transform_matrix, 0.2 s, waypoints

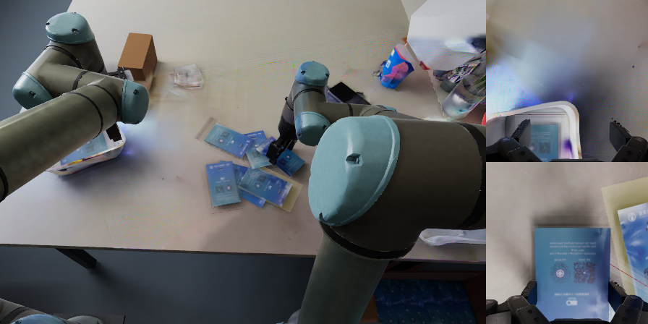R 535 -156 12, -11 10 -99, -74 66 15, 79. L 526 314 126, 0 0 -100, -89 -45 0, 87. Camera 5 -3 858, 51 -4 -86, 2 -100 6
right matrix: -0.663 -0.740 -0.112 0.535 -0.749 0.656 0.097 -0.156 0.001 0.148 -0.989 0.012; gripper: 0.079
left matrix: 0.451 -0.892 -0.001 0.526 -0.892 -0.451 -0.001 0.314 0.000 0.001 -1.000 0.126; gripper: 0.087

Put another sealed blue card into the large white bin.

right matrix: -0.667 -0.738 -0.103 0.535 -0.745 0.660 0.095 -0.159 -0.002 0.140 -0.990 0.051; gripper: 0.075
left matrix: 0.451 -0.892 -0.001 0.526 -0.892 -0.451 -0.001 0.314 0.000 0.002 -1.000 0.126; gripper: 0.088
